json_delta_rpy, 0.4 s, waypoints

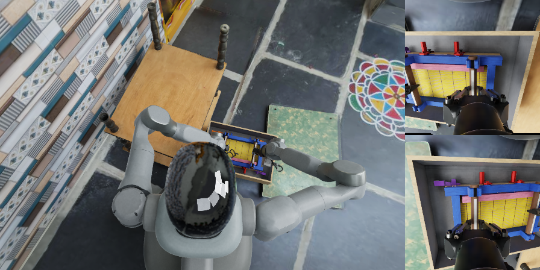R 409 -292 152, 22 17 -96, 14 97 20, 18. L 423 -109 152, 27 -22 -94, 14 97 -19, 19. Camera -41 0 1533, 36 2 -93, 9 -100 2

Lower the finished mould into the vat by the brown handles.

{"right": {"position": {"x": 0.7, "y": -0.5, "z": -7.4}, "rotation": {"roll": 0.1, "pitch": 0.0, "yaw": 0.0}, "grip": 0.00}, "left": {"position": {"x": -0.3, "y": -2.5, "z": -7.5}, "rotation": {"roll": -0.1, "pitch": 0.1, "yaw": -0.1}, "grip": 0.00}}
